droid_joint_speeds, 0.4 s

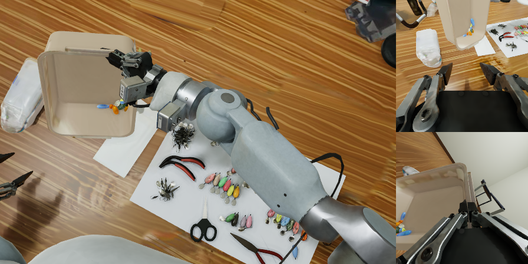R joints -27 84 -42 68 -28 17 -4, 447 331 311, 24 96 -15, 51 1 86, 3. L joints 113 -65 -64 -80 -18 -16 50, 178 472 136, 73 -30 -61, -38 -92 0, 65. Camera 112 4 1196, 25 9 -96, 33 -94 0

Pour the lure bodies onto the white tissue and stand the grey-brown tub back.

[-0.19, -0.18, -0.13, 0.22, -0.45, -0.04, 0.53, 1.00, 0.00, 0.00, 0.00, 0.00, 0.00, 0.00, 0.00, 0.36]
